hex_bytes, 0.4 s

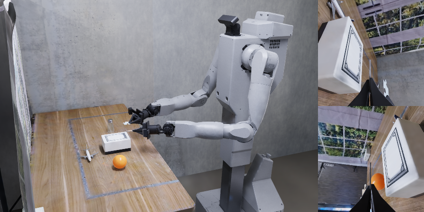R -183 767 1795, -66 13 -74, -9 97 24, 1. L -150 777 1695, -98 12 15, -8 -97 24, 1. Base. Camera 914, 0 34 94, 100 0 0

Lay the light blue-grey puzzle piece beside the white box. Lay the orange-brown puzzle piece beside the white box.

8738847DC70A82782DFFF85D7947E18F88227C7FFF800800800
